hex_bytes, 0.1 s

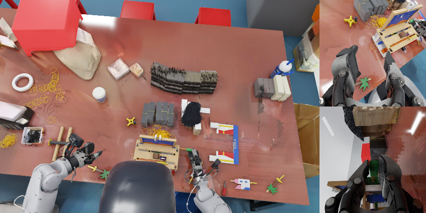R 202 1335 383, -14 4 99, 0 100 -4, 16. L -281 1145 332, 66 46 60, 75 -31 -58, 43. Camera 1396, 1 90 44, 100 -1 0

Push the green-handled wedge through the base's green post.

7F58027FD7FE805809FFF800800800800800800A47
